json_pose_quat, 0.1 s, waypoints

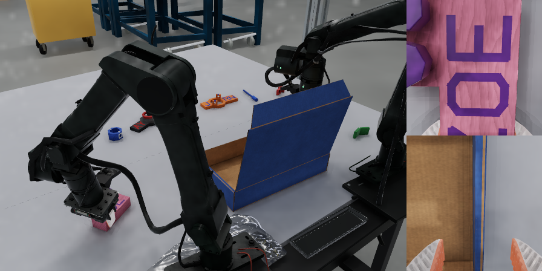R 206 -171 111, 1 -2 -100, -4 -100 1, 45. L 259 428 19, 14 -21 -97, -84 -54 -1, 40. Camera -404 589 625, 71 -48 -51, -56 -83 0
{"right": {"position": [0.206, -0.171, 0.111], "rotation": [0.008, 1.000, -0.021, 0.008], "gripper": 0.045}, "left": {"position": [0.259, 0.428, 0.019], "rotation": [0.059, 0.871, -0.474, 0.115], "gripper": 0.040}}

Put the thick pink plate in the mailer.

{"right": {"rotation": [0.008, 1.000, -0.022, 0.008]}, "left": {"position": [0.261, 0.429, 0.024], "rotation": [0.063, 0.872, -0.473, 0.113], "gripper": 0.031}}
